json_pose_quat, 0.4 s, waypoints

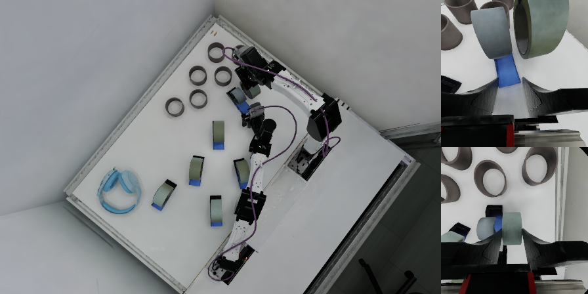R 417 -379 125, 41 -12 -90, -26 -97 0, 48. L 343 -294 27, 82 -45 -34, -48 -88 1, 56. Camera 292 -6 1184, 4 -6 -100, -78 -62 1
{"right": {"position": [0.417, -0.379, 0.125], "rotation": [0.031, 0.967, -0.127, 0.218], "gripper": 0.048}, "left": {"position": [0.343, -0.294, 0.027], "rotation": [0.145, 0.795, -0.199, 0.555], "gripper": 0.056}}

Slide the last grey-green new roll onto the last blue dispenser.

{"right": {"position": [0.419, -0.376, 0.128], "rotation": [0.032, 0.967, -0.136, 0.214], "gripper": 0.030}, "left": {"rotation": [0.146, 0.794, -0.199, 0.555], "gripper": 0.030}}
